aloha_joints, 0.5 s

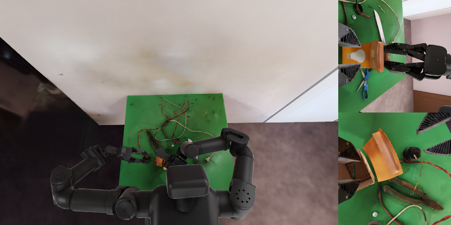R joints -70 -23 90 -126 -133 45 -77, 223 71 156, 16 27 -95, 86 -51 0, 33. L joints 67 94 21 -106 43 -36 -51, 236 207 182, -11 -91 -41, -99 12 0, 30. Camera 49 49 1361, 39 2 -92, 1 -100 -1
[1.162, 1.637, 0.365, -1.849, 0.752, -0.624, -0.885, 0.28, -1.214, -0.403, 1.577, -2.196, -2.329, 0.793, -1.343, 0.30]

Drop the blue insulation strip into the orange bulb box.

[1.162, 1.637, 0.365, -1.849, 0.752, -0.624, -0.885, 0.28, -1.213, -0.399, 1.581, -2.202, -2.338, 0.792, -1.350, 0.25]
